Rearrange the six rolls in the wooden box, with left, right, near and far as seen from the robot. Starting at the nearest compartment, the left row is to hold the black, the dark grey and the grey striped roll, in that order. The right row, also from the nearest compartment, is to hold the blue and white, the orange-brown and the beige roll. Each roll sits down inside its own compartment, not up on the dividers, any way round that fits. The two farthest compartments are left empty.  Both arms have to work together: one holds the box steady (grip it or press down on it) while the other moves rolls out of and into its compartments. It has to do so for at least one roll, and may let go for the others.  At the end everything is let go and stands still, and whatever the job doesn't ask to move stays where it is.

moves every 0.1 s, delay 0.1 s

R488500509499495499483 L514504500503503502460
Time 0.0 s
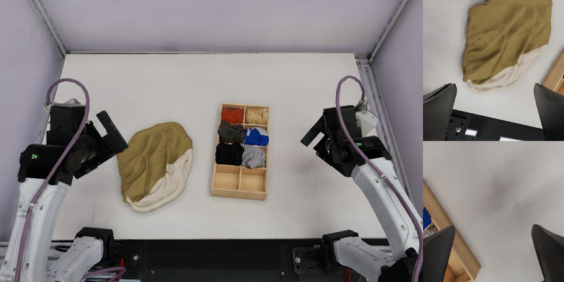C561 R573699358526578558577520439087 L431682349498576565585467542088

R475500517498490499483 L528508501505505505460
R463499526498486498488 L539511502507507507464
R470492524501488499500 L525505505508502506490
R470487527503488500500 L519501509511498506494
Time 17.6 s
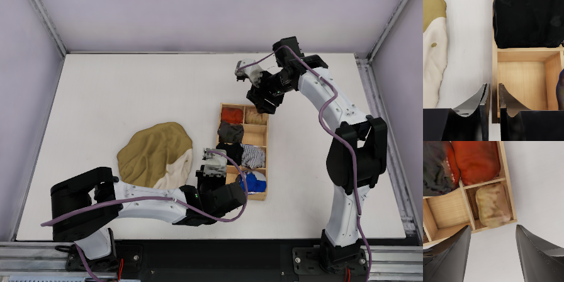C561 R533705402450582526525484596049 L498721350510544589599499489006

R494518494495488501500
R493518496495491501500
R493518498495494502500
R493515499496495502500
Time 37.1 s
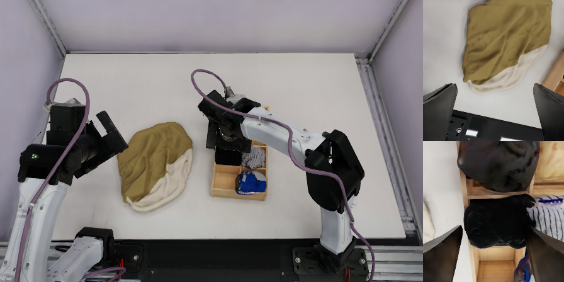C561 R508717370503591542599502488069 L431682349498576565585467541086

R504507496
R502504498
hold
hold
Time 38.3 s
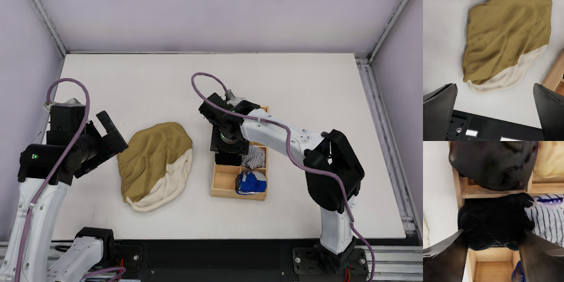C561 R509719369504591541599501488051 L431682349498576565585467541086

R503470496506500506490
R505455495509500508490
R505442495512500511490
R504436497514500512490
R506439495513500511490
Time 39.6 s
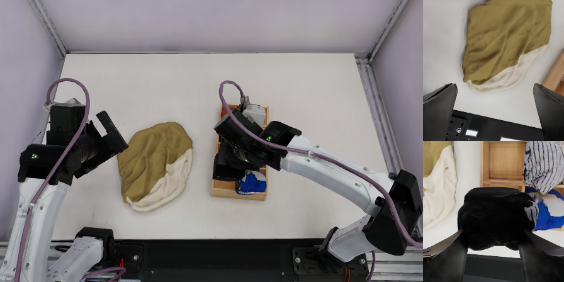C561 R509696349485584552597522492051 L431682349498576565585467541086

R502509502501503496490
R501513502500503495490
R501513502500502495490
R501511502501502495490
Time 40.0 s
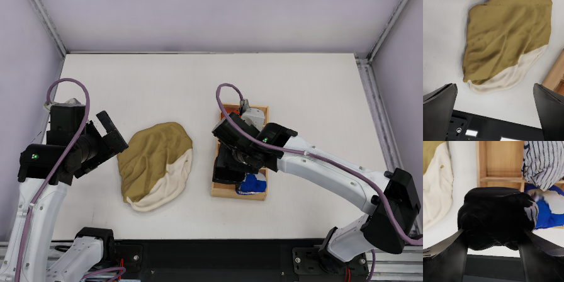C561 R509700348488586550597520490051 L431682349498576565585467541086

R501508502501501496490
R500508502502501496490
R500509502501501496490
R500507502502501496490
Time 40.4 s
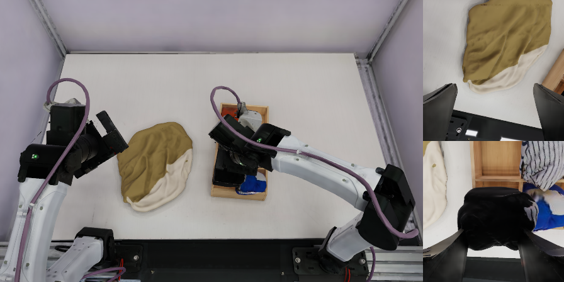C561 R509703348490587548598517489051 L431682349498576565585467541086

R500503503503501497490
R500500503503501498490
R500499503504501498490
R501498503504501499490
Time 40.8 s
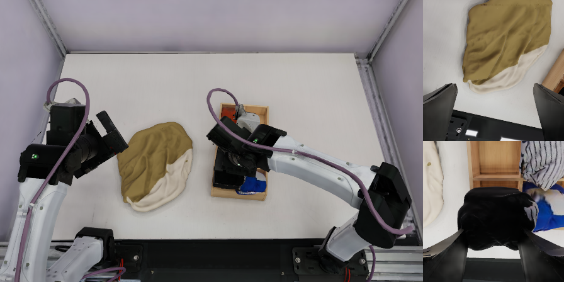C561 R509704347491588547598516489051 L431682349498576565585467541086

R501498503504501498490
R501499504503501499490
R500498504
R500498503
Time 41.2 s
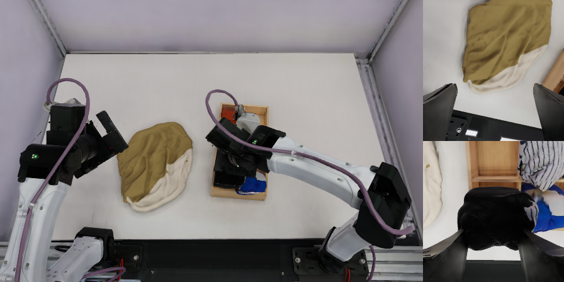C561 R509704348493587549598515489051 L431682349498576565585467541086

R499499502
hold
hold
hold
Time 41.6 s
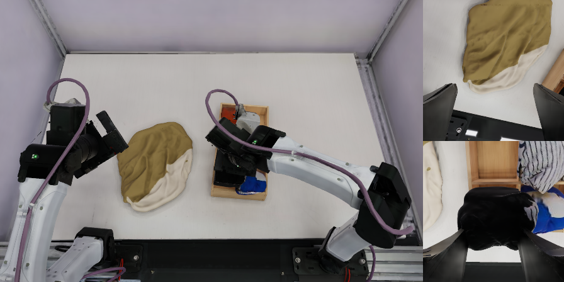C561 R509704348493586550598515488051 L431682349498576565585467541086

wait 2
R498512501497499497490
R497521502495499495490
R496528502494499493490
R497520502495499495490
R496514502496499497490
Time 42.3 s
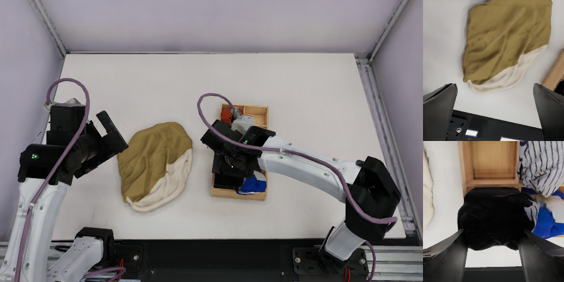C561 R509711349498589546599508488051 L431682349498576565585467541086

R496509502497499498490
R495509503497499498490
R495509503497499498490
R495506503497499499490
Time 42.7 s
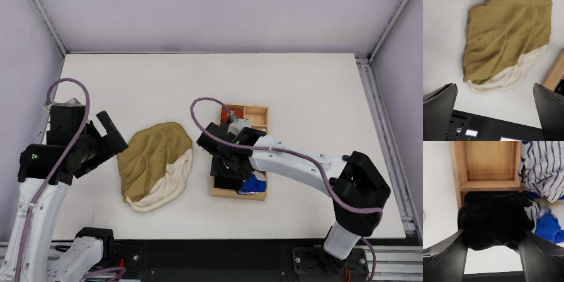C561 R508716349502590544599504488051 L431682349498576565585467541086

R495504503497499499490
R496503503497499500490
R496504503497499499490
R496502502
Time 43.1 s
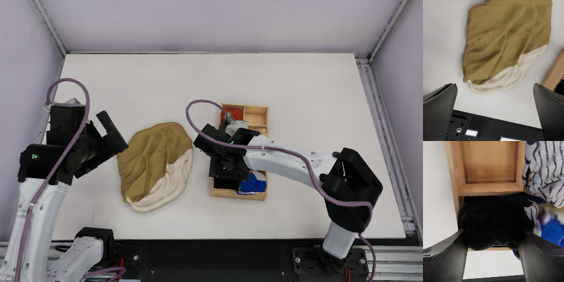C561 R508719349504591542599501487051 L431682349498576565585467541086

R496500501
R497499501
R498499501
R498499501
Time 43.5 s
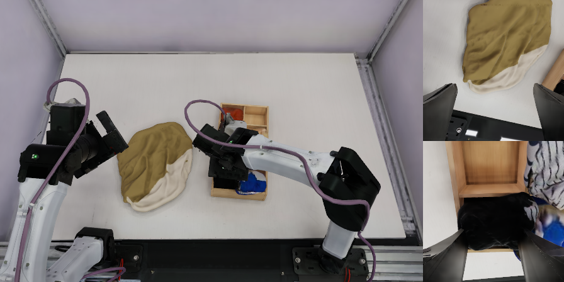C561 R507719350505591542599501487052 L431682349498576565585467541086

R498499501
R498499500
R498499499
hold
hold
